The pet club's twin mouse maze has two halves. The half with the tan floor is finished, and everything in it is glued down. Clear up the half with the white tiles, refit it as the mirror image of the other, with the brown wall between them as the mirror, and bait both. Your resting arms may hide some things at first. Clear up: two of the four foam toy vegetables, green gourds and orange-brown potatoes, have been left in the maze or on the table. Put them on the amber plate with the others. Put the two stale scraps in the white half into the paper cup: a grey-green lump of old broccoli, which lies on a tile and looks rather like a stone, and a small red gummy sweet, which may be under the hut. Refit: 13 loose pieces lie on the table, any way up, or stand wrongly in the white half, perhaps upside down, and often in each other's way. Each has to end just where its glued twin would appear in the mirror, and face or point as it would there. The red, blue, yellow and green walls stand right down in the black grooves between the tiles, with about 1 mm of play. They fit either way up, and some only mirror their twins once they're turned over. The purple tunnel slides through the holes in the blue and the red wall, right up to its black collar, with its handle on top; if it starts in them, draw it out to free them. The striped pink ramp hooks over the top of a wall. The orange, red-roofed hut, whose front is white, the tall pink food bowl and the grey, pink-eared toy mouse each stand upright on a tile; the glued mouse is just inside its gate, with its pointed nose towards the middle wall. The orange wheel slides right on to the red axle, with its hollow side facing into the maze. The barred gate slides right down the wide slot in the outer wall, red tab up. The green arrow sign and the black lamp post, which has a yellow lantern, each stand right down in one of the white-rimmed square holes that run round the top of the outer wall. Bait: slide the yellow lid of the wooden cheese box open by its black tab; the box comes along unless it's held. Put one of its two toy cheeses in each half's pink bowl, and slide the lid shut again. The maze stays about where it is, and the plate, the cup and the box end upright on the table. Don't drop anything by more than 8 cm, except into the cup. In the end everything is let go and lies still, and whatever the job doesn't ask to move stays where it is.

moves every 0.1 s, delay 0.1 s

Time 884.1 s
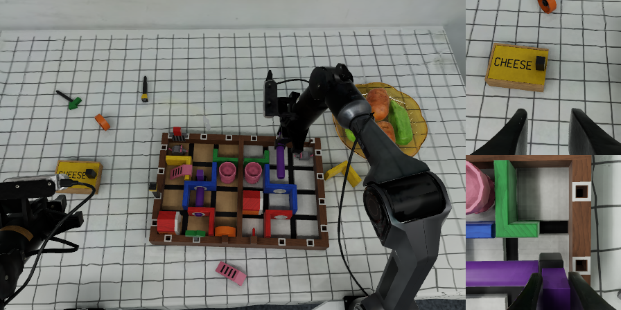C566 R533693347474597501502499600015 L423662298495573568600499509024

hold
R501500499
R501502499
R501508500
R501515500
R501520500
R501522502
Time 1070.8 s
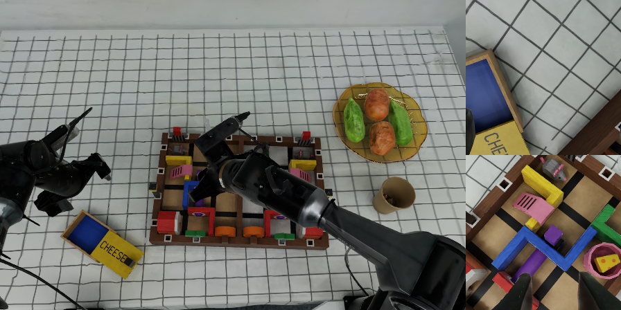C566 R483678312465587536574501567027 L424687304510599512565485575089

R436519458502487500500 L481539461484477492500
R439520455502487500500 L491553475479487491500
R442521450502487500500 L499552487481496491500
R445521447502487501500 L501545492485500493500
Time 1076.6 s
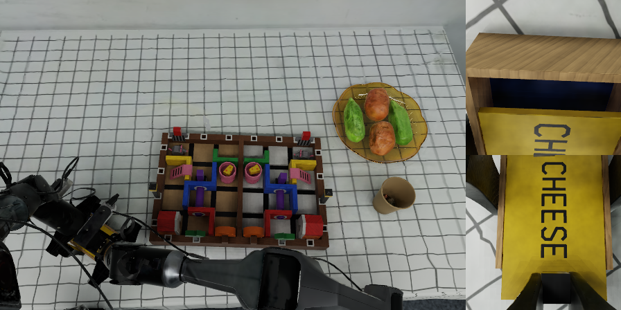C566 R434708286458587527553499585015 L424715293521597488551500586076

R479496512
R486496506
R489496504 L502501497
R490497502501499504490 L503501497
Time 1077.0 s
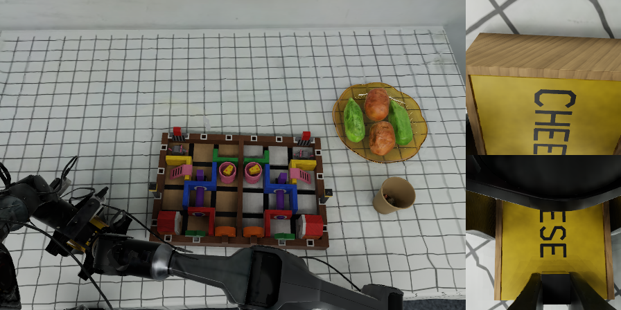C566 R431708288462589526553498585015 L424715293520597489550499587076

R490498502501499505490 L503502496
R490498502501499505490 L503502496
R490497502501499505490 L503502496
R490498502501499505490 L503502496
R490498502501499505490 L503502496
R495498501501500502490 L501501498
R499499500500500500490 L500500500500500500490
R499499501500500500514 L500500500500500500514
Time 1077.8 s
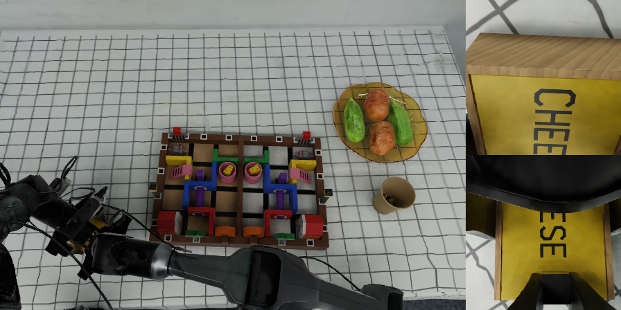C566 R431708288462589526553498585015 L423715294520597489550499587077

R499499501500500500514 L500500500500500500514
R499499501500500501512 L500500499500500500512
R503507499
R506513498499500496500
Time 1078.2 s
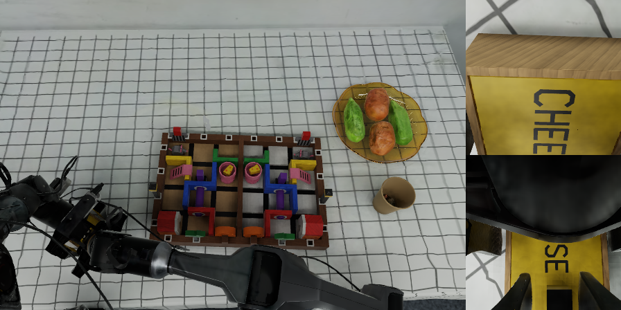C566 R428703289457586527553500585028 L424715293520597489550499587089

R508516497499501495500
R508515497499501495500
R507514498499501495500
R506511498499500496500
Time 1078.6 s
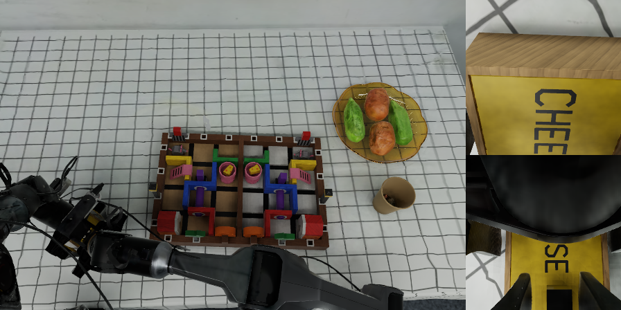C566 R429705289459587527553499585028 L424715293520597489550499587089

R504508498
R502504498
R501502499
hold
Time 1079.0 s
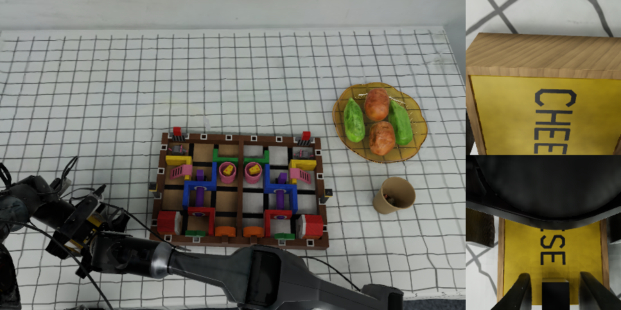C566 R430706289461588527553498585028 L424715293520597489550499586089

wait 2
L498489502
L496477503
L493461509504501501500
L490451513507502502500
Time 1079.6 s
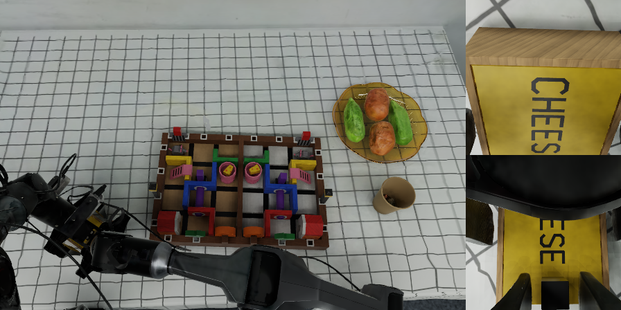C566 R430707289461588526553498585028 L423708296521597492551496586089

L484443523515504505500
L479439530522505508500
L477434531526507510500
L476430529527507512500
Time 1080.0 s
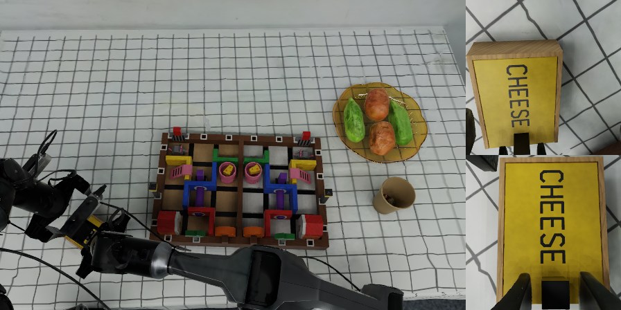C566 R430707288461588526553498585028 L417688305514598515556480581089

L478427522527507513500
L479425516526507514500
L482423508526507516500
L484421503525507517500
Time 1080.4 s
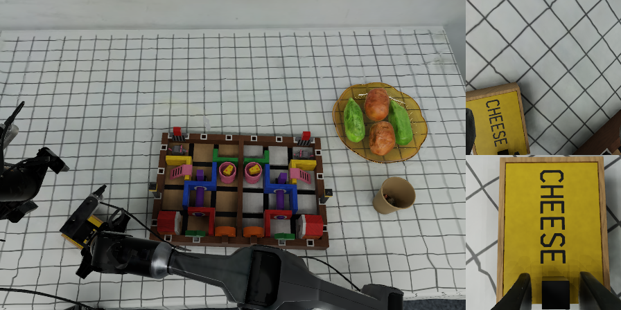C566 R430707288461588526553498585028 L411665311502590543565467568089

L487421495525507519500
L488421488524507520500
L491429480521511524500
L493437474519514527500
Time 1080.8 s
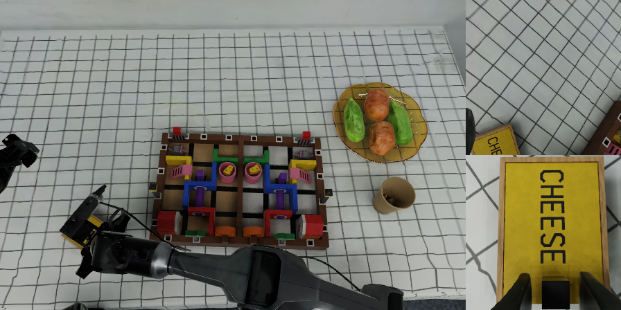C566 R430707288461588526553498585028 L407642307487575564579468552089

L497453473514518530500
L499465474511519532500
L507487480506520530500
L513506484501521527500
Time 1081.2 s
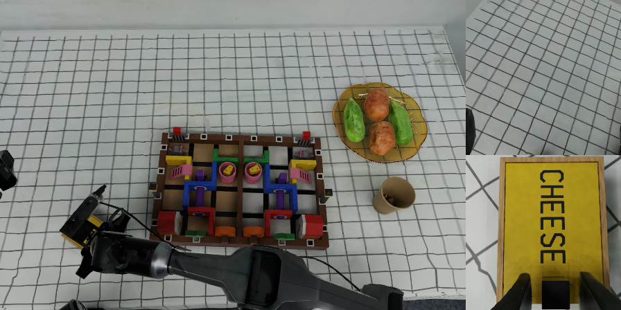C566 R430707288461588526553498585028 L407632299479563575593490534089

L521534493495517513500
L524551501492512502500
L528561504490509496500
L528562503490507497500
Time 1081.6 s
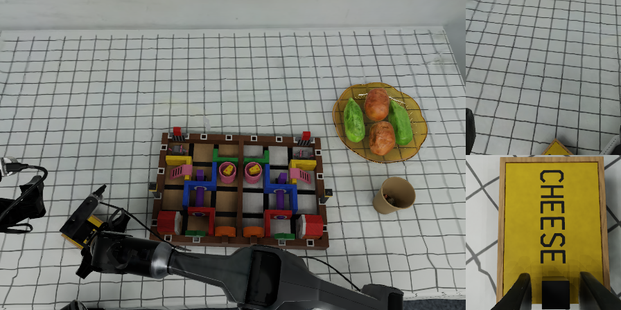C566 R430707288461588526553498585028 L418650298492570571599499513089

L523548502494505499500
L518535502497504501500
L508516502
L502504503
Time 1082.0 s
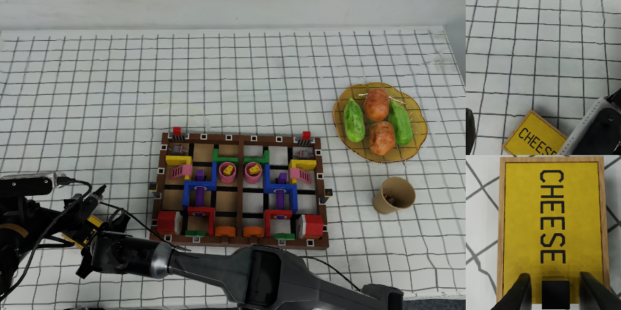C566 R430707288461588526553498585028 L424663297496575566600498507089

L498496503503499501500
L498495503503499501500
L498495502503499501500
L498495502503499501500
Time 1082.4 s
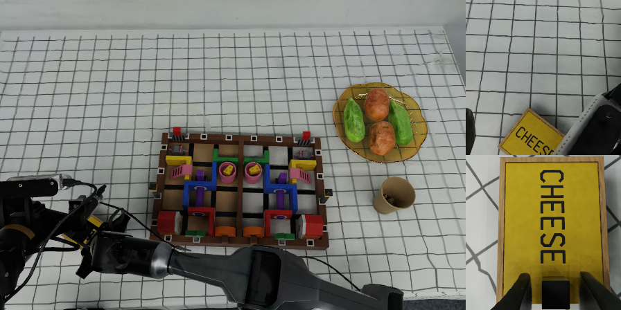C566 R430707288461588526553498585028 L424663298496574567600499508089

L498496502
L499498502
L499499501
hold
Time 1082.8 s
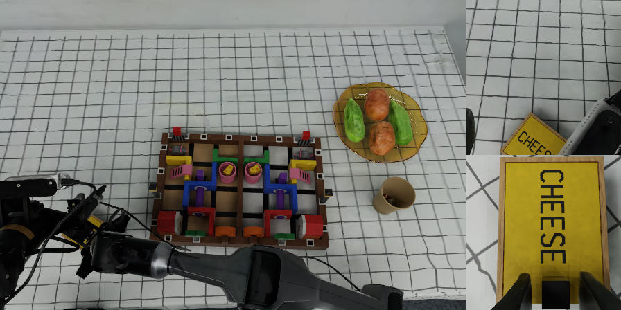C566 R430707288461588526553498585028 L423662298495573568600499508089

hold
hold
R509493493
R519486487
R529480486
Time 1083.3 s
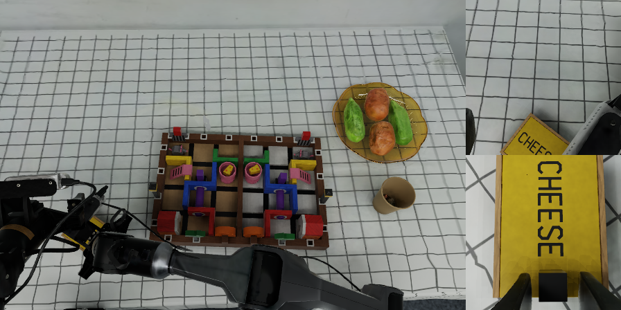C566 R436707286464590525552497585028 L423662298495573568600500508089

R532474487501501503500
R534474490502501504500
R536476491502501504500
R531463489502500503500
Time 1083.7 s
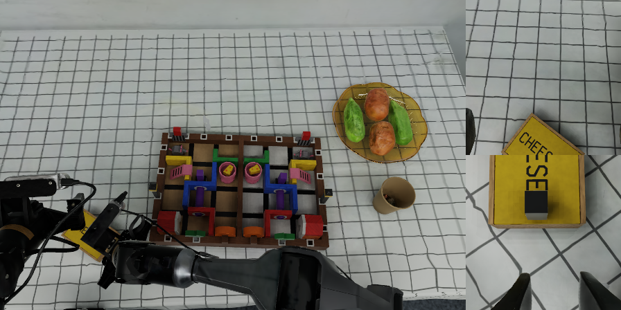C566 R447701283464590526553497585028 L423662298495573568600500508089

R526448486501500503500
R526433490502501504500
R533427496502503503500
R539430512502506504500
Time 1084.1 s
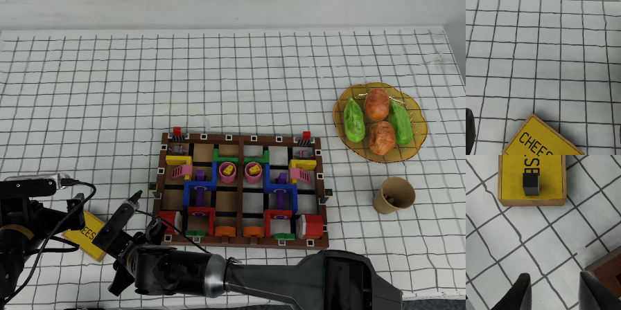C566 R456679279460587528554498584028 L423662298495573568600500508089

R542435526502509504500
R545441539503511505500
R547445546504513505500
R550447546505513506500
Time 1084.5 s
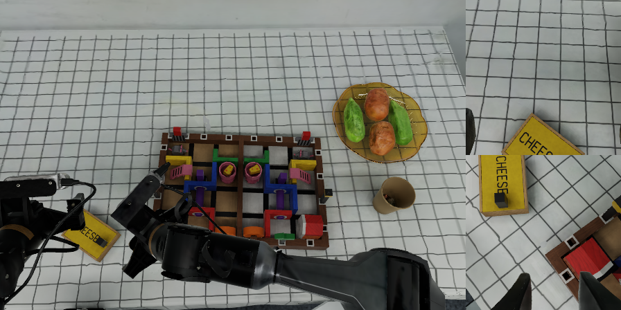C566 R470660291458584535564499577028 L423662298495573568600500508089

R552448544505513506500
R556449540506513506500
R559450537506514506500
R563452532506514505500
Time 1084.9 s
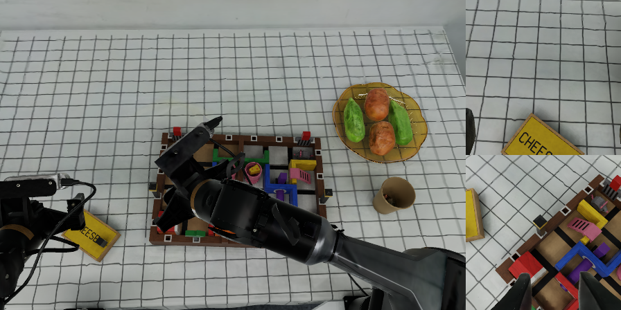C566 R487643305458578546575500567028 L423662298495573568600500508089

R567454528507514505500
R571458522507515504500
R574461518507516504500
R579471512507517503500
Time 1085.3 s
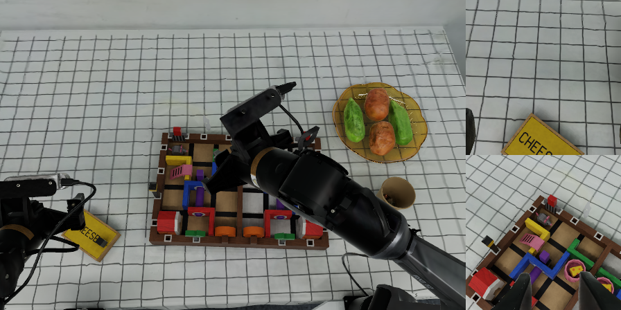C566 R509630313463572558585501553028 L423662298495573568600500508089

R582478509507519502500
R584487502507520501500
R585492498507521500500
R585498490506522500500
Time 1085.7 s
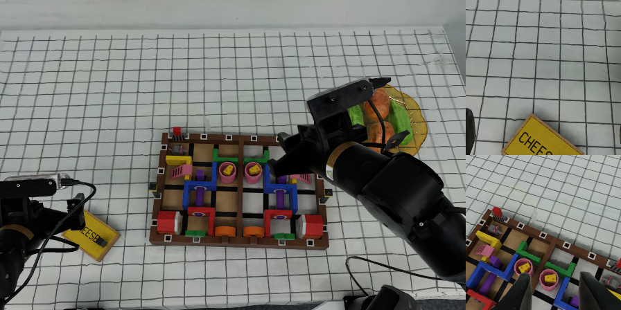C566 R535625314475567570594501534028 L423662298495573568600500508089

R585501485506522499500
R581511479505522498500
R577519475504522496500
R561540480497517495500
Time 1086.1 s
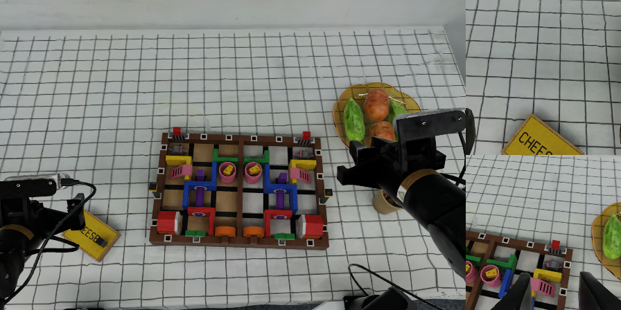C566 R563630308495564576600497508028 L423662298495573568600500508089

R547555486492512495500
R533565493490507499500
R526569499490505502500
R521555501495504504500
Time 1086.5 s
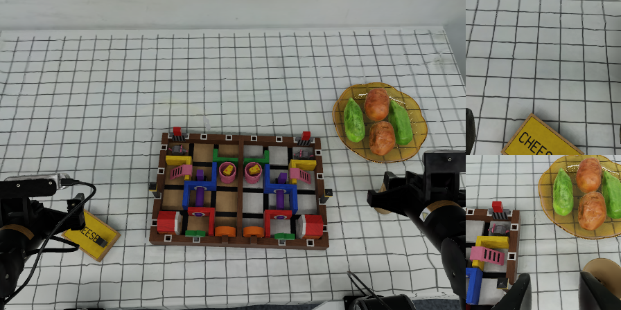C566 R576653304505575566600496498028 L423662298495573568600500508089

R518541502499505505500
R510519503502503503500
R505505503503501501500
R502497503503500500500
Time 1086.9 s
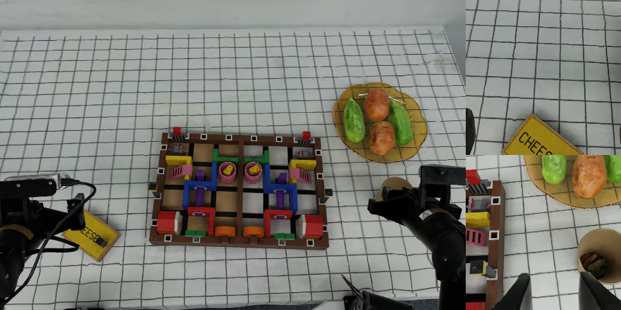C566 R579661304504576564600499495028 L423662298495573568600500508089

R502496503
R501496503
R501496502
R501497502
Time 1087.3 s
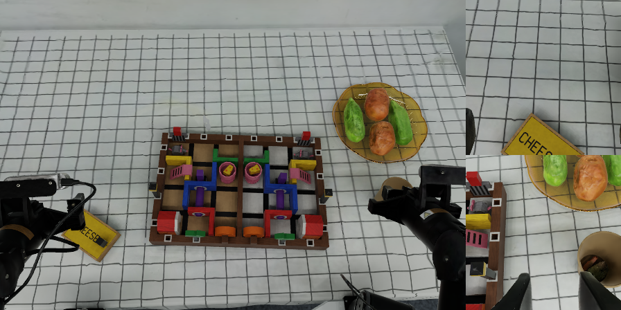C566 R579661305504575566600499495028 L423662298495573568600500508089

R501498501
hold
hold
hold
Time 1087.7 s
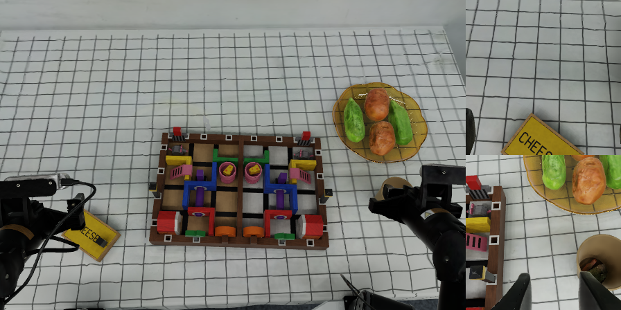C566 R579660305504575566600499495028 L423662298495573568600500508089

hold
hold
hold
hold
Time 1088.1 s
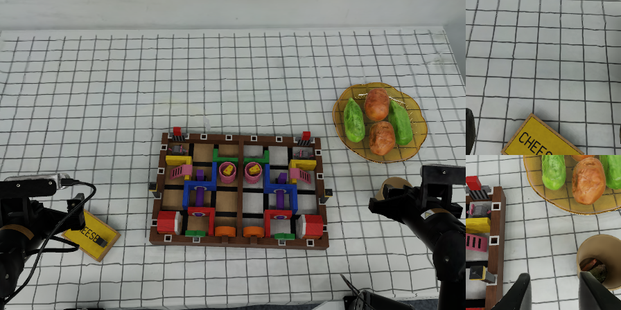C566 R579660305504575566600499494028 L423662298495573568600500508089

hold
hold
hold
hold
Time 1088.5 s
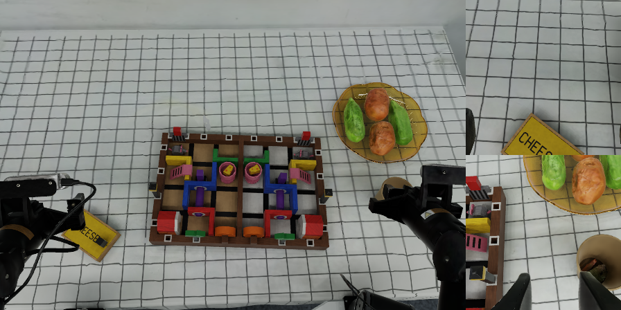C566 R579660305504575566600499494028 L423662298495573568600500508089

hold
hold
hold
hold
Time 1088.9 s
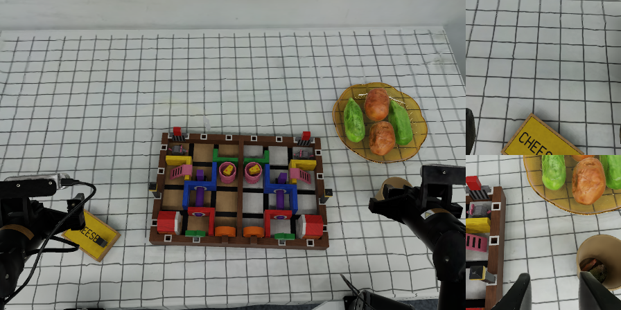C566 R579660305504575566600499495028 L423662298495573568600500508089

done
